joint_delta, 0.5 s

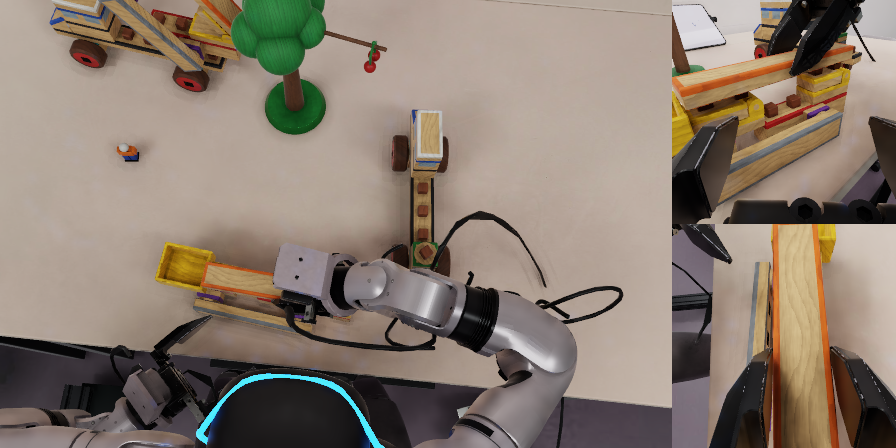R joints -66 -45 51 -29 67 57 13, 217 50 88, 6 75 -65, 100 -9 -2, 31. L joints -11 83 -86 -10 -5 -71 40, 138 113 80, 69 -72 -1, -72 -69 -1, 79. Camera 75 -31 917, 27 2 -96, 9 -100 0

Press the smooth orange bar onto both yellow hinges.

R512510502511504514474469 L500500500500500500500501
